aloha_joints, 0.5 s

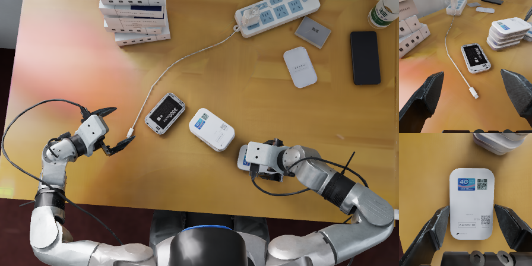R joints -40 -73 57 -26 36 40 33, 213 -144 32, 9 38 -92, 97 -24 -1, 64. L joints -29 73 -43 23 -59 -14 -56, 311 194 87, 45 -78 -43, -86 -51 1, 77. Camera 131 14 1115, 14 0 -99, -4 -100 0
[-0.506, 1.282, -0.756, 0.404, -1.022, -0.237, -0.970, 0.94, -0.701, -1.279, 0.994, -0.449, 0.635, 0.705, 0.577, 0.77]

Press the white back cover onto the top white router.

[-0.506, 1.282, -0.756, 0.404, -1.022, -0.237, -0.970, 0.95, -0.698, -1.264, 1.006, -0.439, 0.621, 0.701, 0.573, 0.62]
